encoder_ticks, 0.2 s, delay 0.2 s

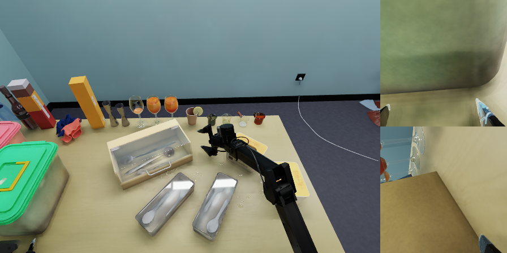R joints 21 147 122 -2 -28 86, 614 10 82, 56 72 -41, -41 -19 -89, 88. L joints 89 124 70 -4 64 73, 173 733 28, 90 20 -38, 9 -95 -29, 79. Camera -65 76 859, 71 -1 -71, -4 -100 -2
2283,3719,3435,2024,1728,3030,88,3056,3463,2847,2000,2780,2883,79

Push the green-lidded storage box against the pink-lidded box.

2280,3732,3452,2032,1713,3042,88,3059,3483,2886,1932,2816,2928,78
